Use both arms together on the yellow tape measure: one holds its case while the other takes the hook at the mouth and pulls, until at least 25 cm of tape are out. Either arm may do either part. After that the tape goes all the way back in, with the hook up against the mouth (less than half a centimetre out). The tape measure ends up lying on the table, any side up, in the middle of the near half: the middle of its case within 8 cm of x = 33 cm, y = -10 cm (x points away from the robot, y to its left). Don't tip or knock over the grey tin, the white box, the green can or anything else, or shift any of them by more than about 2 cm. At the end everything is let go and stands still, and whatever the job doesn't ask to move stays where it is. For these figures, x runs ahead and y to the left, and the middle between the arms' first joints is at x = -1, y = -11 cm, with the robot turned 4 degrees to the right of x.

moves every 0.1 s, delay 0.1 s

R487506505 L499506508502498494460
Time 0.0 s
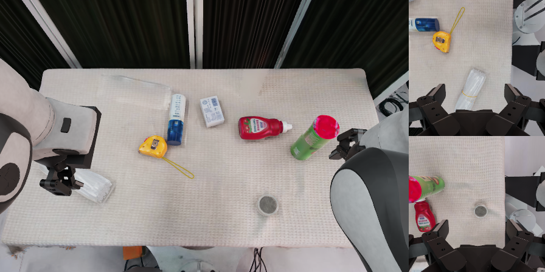C568 R565635280498600499492499400085e557551163 L441635289503600501495501400085e432552170

R475512511500502500500 L497512516505495488460
R470514512 L497515518505495486460
R461520515499503500500 L497520519504495484460
R457525517498504501500 L498523520504495483468
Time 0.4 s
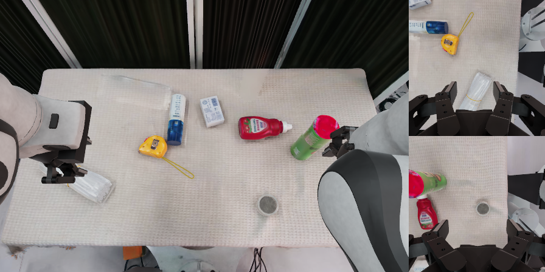C568 R561636282499600501492501400085e557551164 L440636292511599506499506400048e431551170

R454528520498504501500 L499524522504495482479
R465524516498503501500 L501520517503497487493
R465523516498503501500 L501519517502498487500
R463522518498504502500 L503519519503497486500
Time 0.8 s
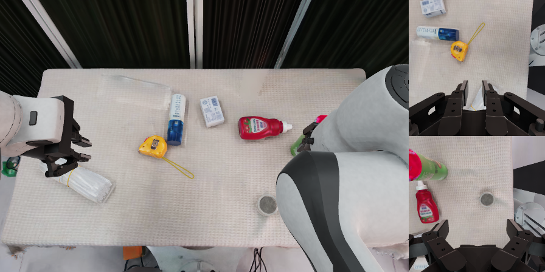C568 R550641286500600501490501401085e557548169 L438640297525596511506510401021e429550174

R457522520498504502500 L502520522504497484500
R463518517498503501500 L500518518502497488500
R461520518498503501500 L499520518502497487500
R459521520498504502500 L500519520502497486500
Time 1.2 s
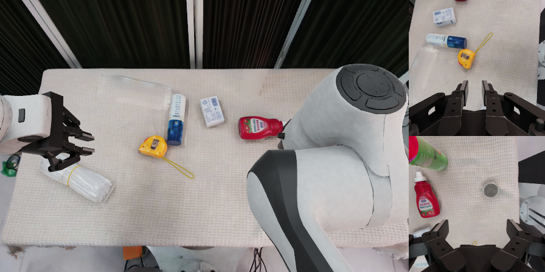C568 R541646290500600501487501401085e556546176 L438644302537591516512512401021e426548179

R454523521498505502500 L500520523503496484500
R462520517497504502500 L498518519502497488500
R460521518497503502500 L497518521502497489500
R458522519497504502500 L497517523502497488500
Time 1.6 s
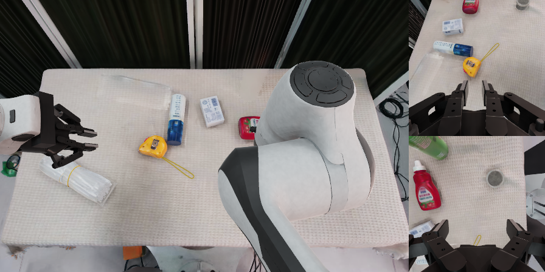C568 R531650294501600502484502401085e555544184 L438648306550584520518513402021e422547185

R454524521498504502500 L497518526503497485500
R462521517498503502500 L496517522502498489500
R460522517498503502500 L495519522501498489500
R460523518498504501500 L496519523501497488500
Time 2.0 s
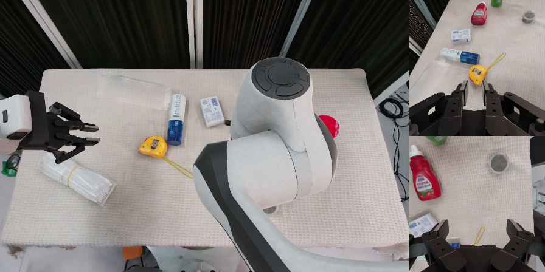C568 R521655298500600501482501402085e554544194 L437651311560576525524513404021e420546193

R456524521498504501500 L496519525502497486500
R464521517498503500500 L496517520501499489500
R464523519498502499500 L495518521501499489500
R463524520499503499500 L496518523501499488500
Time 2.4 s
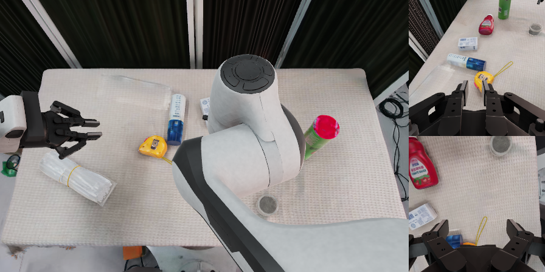C568 R510659302498600501479500402085e552544203 L436654316569566529529512405021e420545204

R459526522499503499500 L496519525501498485500
R466523518 L495519521500499490500
R464525519 L493522522500499490500
R463526520499502499500 L494522524501499489500
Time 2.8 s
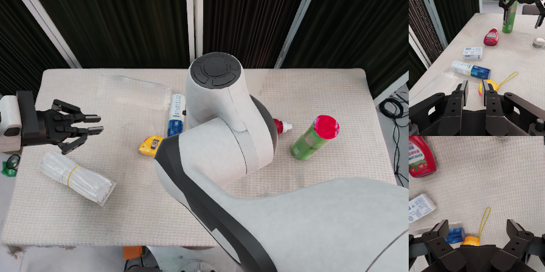C568 R501664306499600500476500403085e550545213 L436657320577555532533508406021e424545217

R459528522499503499500 L495522525502499486500
R465524518 L493521520501499490500
R463527518499503500500 L491523520501499490500
R463529519 L490522522501499488500
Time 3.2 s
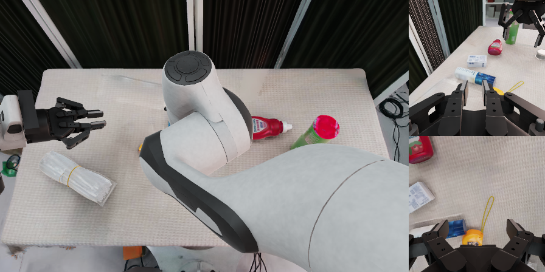C568 R492669311499600500474500404085e548548224 L436660325583544534536504407021e429548232

R459531521500503499500 L491521524502498485500
R467526517 L492520519501499488500
R465528518 L494519514501500493500
R465530520500503499500 L497514509
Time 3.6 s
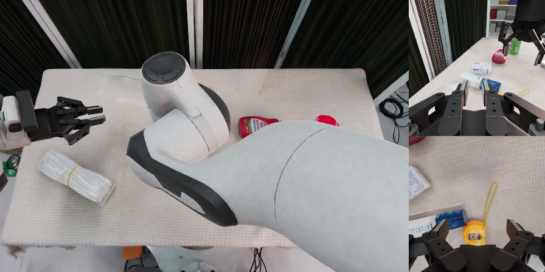C568 R482675314499600500472499404085e545553233 L434664330587533536538500408021e431554246

R464532521500503499500 L499506507
R469529519 L500501506
R472528517 L500500505
R476525516 L500501504
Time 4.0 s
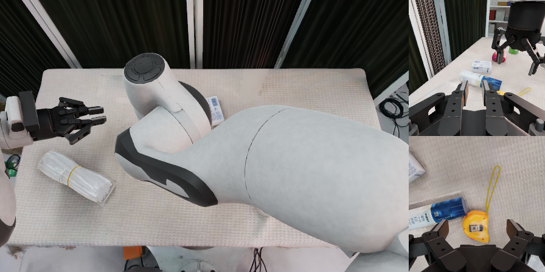C568 R473681318499600499470499405085e542558241 L433666331588532535537499407021e432556250

R479522515 L500501503
R481520514 L499502503
R484518512 L499503502
R486516510 L499504501
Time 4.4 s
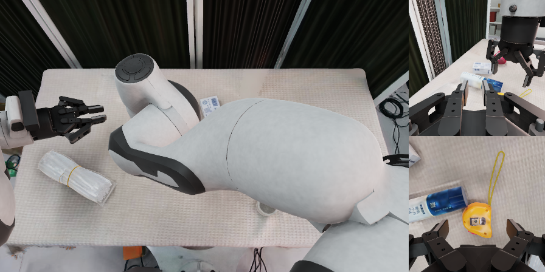C568 R468685321499600499469498405085e539563246 L433665332588531536538500407021e432556250

R489515509 L499504501
R490514508 L499504501
R490514508 L499504501
R490514508 L499504501
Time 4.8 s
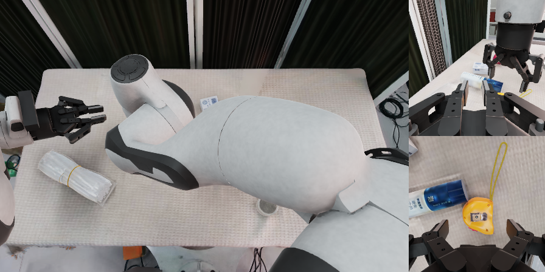C568 R465688322498600499469498405085e537565249 L433665332588531536538500407021e432556250

R492512507 L499504501
R494511506 L500503501
R497509505 L500502502
R498508505
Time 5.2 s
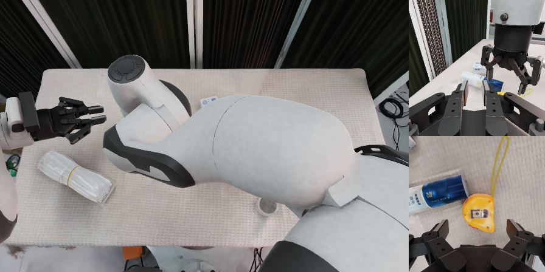C568 R463689323498600499469498405085e536567250 L433666332588531536538500407021e432557251

R498507504
R498507504
R498508503
R499508503
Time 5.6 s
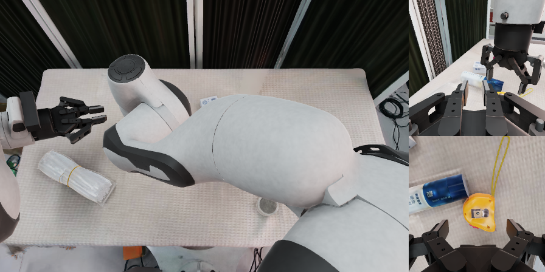C568 R463689323498600499469499405085e536567250 L433667332588531536538500407021e432557252

R498508502
R499506502
R499505503
R499504503
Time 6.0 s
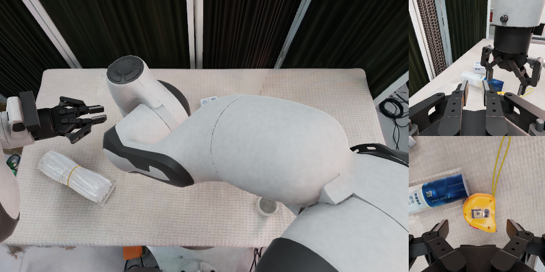C568 R463690323499600499469499405085e535568251 L433667332588531536538500407021e432557252

R499504502
R499505502
R500505501
R500505502
R500505502
R500505502
R499505501
R499505501
R499504501
R499504501
R500503501
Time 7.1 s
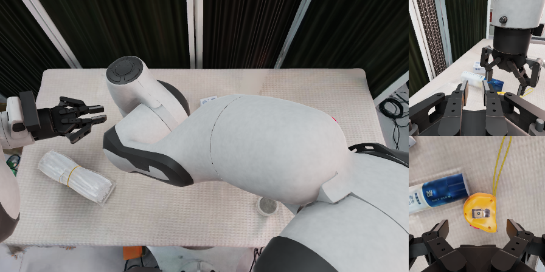C568 R463690324499600499469499405085e535568251 L433667332588531536538500407021e432557252

R500502501
R500502501
hold
hold
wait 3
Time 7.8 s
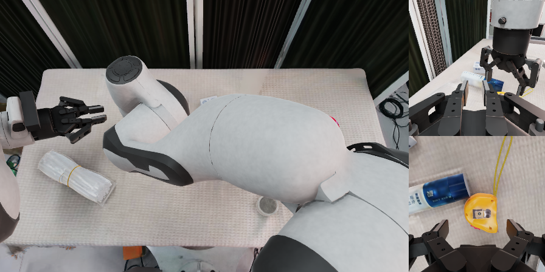C568 R463691324500600500469499405085e535568251 L433667332588531536538500407021e432557252

hold
hold
hold
hold
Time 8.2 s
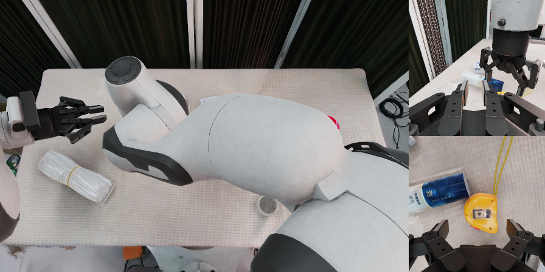C568 R463691324500600499469499405085e534569252 L433667332588531536538500407021e432557252

hold
R500510498
R500520495
R499528495500499500500
R498531495
R498526497
R498521499
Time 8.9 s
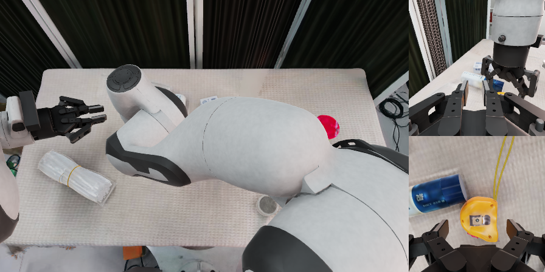C568 R463698322502600498470499405085e533571253 L433666332588530536538500407021e432557252

R498515500
R498511502
R498509502502499502500
R498509502
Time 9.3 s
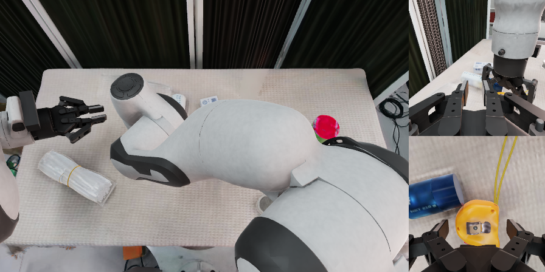C568 R463703322502600498470499405085e532574255 L433666332588530536538500407021e432557252

R498509502
R498510501
R498508501
R497506501
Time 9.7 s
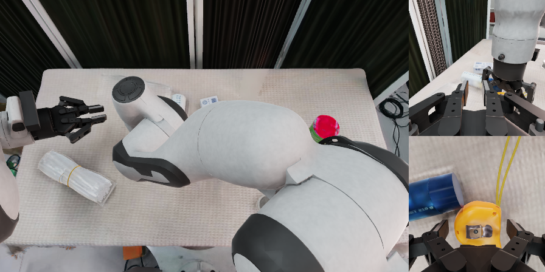C568 R463706322502600499471499404085e531575256 L433666332588530536538500407021e432557252

R497503502
R497501502
R497500503
R498500503
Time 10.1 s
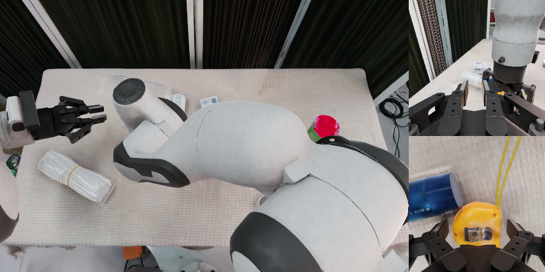C568 R463707322502600499471499404085e531576256 L433666332588530536538500407021e432557252

R498500502
R498500502
R498500502
R498500502
R498500502
R498500501
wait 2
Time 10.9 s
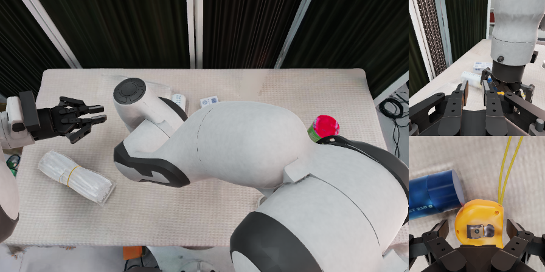C568 R462707323500600500471500404085e531576256 L433666332588530536538500407021e432557252

R501501498
R501501498
R501500498
R502500498
R502500499
R502500499500501500460
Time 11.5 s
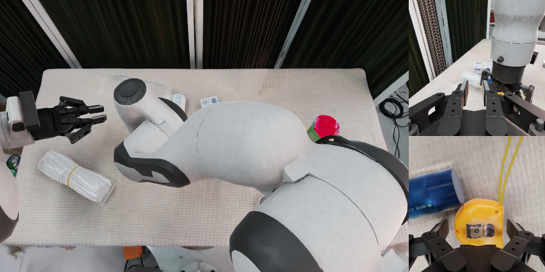C568 R462707323500600500471500404085e531576256 L433666332588530536538500407021e432557252

R502500499500501500460
R501500498500500500460
R501500498500500500460
R502498497500500500460
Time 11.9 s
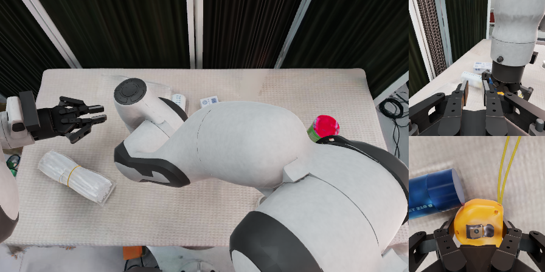C568 R462707323500600500470500405064e531576256 L433666332588530536538500407021e432557252

R502498497500500500460
R502498497500500500460
R502498497
R502498497
R502498497
R502498497
R501487495
R501476492
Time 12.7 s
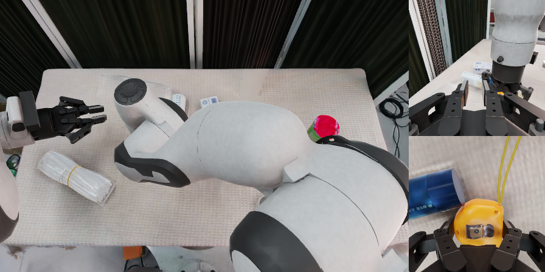C568 R462707323500600500470500405064e531575256 L433666332588530536538500407021e432557252

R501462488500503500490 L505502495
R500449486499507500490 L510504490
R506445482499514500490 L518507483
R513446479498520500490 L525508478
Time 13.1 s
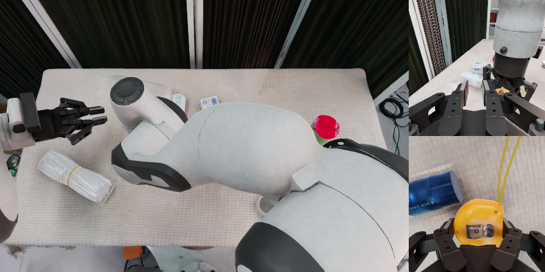C568 R462701321500600502467502406064e532571253 L434667331588530536538499408021e432557251

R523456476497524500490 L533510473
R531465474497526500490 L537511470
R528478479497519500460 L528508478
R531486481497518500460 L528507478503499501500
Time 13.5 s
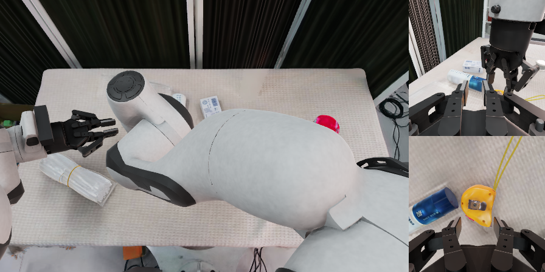C568 R466689317500600503447502415043e535563245 L442670323589531534537497407021e433554247

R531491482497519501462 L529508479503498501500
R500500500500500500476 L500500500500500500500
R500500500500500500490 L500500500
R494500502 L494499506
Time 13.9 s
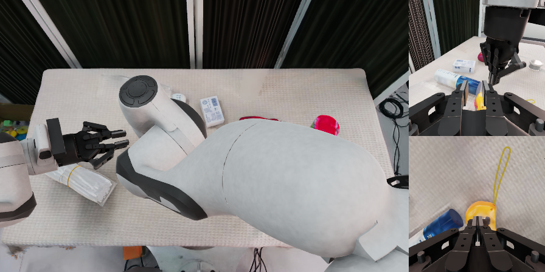C568 R473688313502600502437503422001e538559240 L448672317589532534537496407021e433552243

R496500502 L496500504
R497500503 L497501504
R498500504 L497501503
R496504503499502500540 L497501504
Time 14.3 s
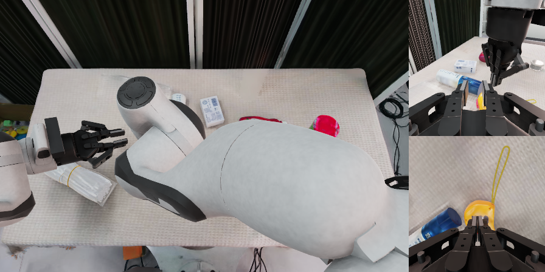C568 R472688313502600503438503422001e537559240 L447672317588532535537497407021e433552243

R495508503499504501540 L497501504
R493512502498507501540 L497501503
R491516502498508501540 L497501504
R490517502498508502540 L497501503
